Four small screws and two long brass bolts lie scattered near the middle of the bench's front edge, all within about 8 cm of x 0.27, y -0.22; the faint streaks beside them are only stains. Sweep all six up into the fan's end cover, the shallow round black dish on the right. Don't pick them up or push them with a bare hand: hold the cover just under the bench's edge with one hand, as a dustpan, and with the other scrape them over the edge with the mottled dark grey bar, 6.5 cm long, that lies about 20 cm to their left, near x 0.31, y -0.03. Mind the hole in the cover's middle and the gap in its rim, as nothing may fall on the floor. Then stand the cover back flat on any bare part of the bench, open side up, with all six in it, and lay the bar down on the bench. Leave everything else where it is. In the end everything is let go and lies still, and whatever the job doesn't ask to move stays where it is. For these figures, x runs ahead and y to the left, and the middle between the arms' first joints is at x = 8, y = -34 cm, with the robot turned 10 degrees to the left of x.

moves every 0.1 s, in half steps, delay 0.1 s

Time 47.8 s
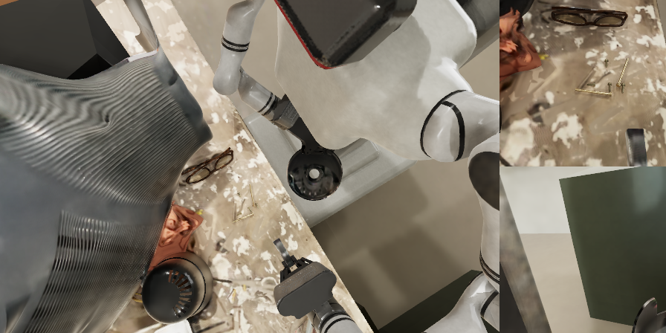C580 R554721297579544457447515417004e500642363 L521693231476588541586499552015e587625222

hold
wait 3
R492500489 L483506507500506500490
R482500479 L464512515500510500490
R475498468 L428522530500518502490
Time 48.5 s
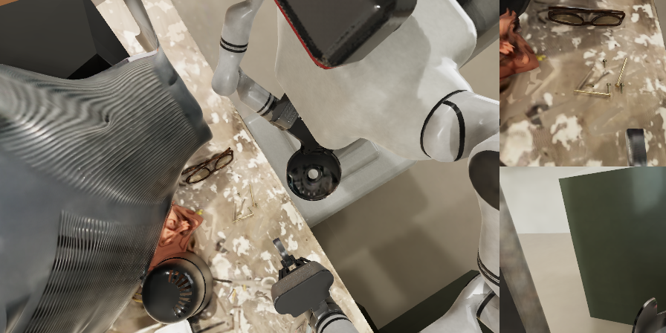C580 R553721296579544457446515417004e497642361 L518694232478588541588499548015e581626221

R473498465 L404532543500524502490
R474498468 L384536551501528504490
R476500472 L378536554501530504490
R489500484 L392532552500528502490
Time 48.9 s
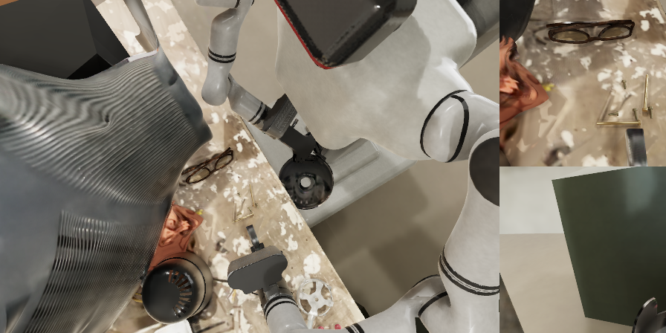C580 R548721290579544457446515417004e491640355 L498702240486588545595499531015e562627220

R496500491 L407526546500524502490
R501498496 L445528531500514502490
L473532519500506502490
L505528513500498500490
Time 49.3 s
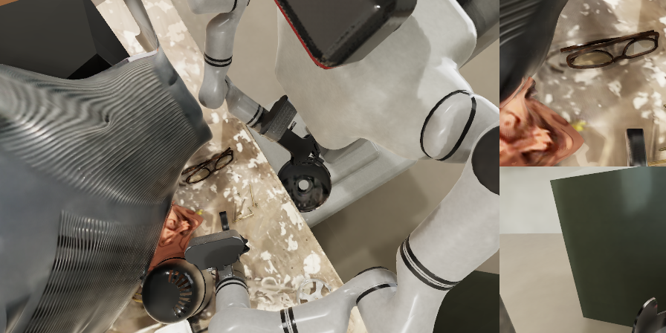C580 R547721289579544457446515417004e489639352 L486708245490588546598500521015e546626223

L517516513500494500490
L531510514502488500490
L535506514502486500490
L540504517500486500490
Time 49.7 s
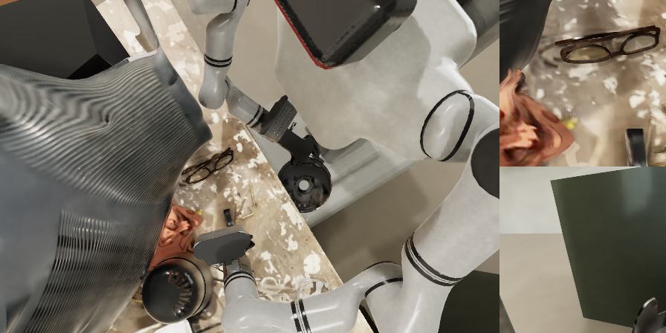C580 R548721289579544457447514417004e489639352 L491710248487588545596501527015e552629224

L540502517500484498490
L540504515502484498490
L540504515502486500490
L540502515500486500490
